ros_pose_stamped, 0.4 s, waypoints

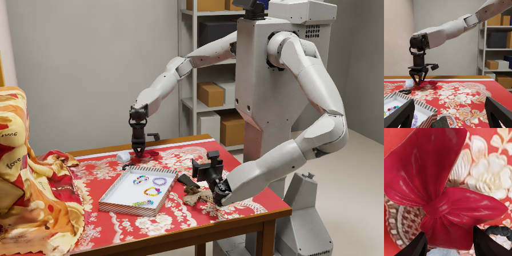R 597 -189 38, 0 0 -100, 25 97 0, 48. L 440 258 174, 0 -97 25, -100 0 0, 75. Camera 1008 1700 875, -32 -88 -34, -94 34 0
right_pose: {position: {x: 0.5975, y: -0.1895, z: 0.0376}, orientation: {x: 0.128, y: 0.992, z: 0.000, w: 0.001}}
right_gripper: {position: 0.0476}
left_pose: {position: {x: 0.4396, y: 0.2578, z: 0.1740}, orientation: {x: 0.431, y: -0.433, z: 0.561, w: 0.559}}
left_gripper: {position: 0.0748}

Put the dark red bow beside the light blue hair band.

right_pose: {position: {x: 0.5960, y: -0.1883, z: 0.0219}, orientation: {x: 0.123, y: 0.992, z: -0.003, w: 0.001}}
right_gripper: {position: 0.0039}
left_gripper: {position: 0.0753}
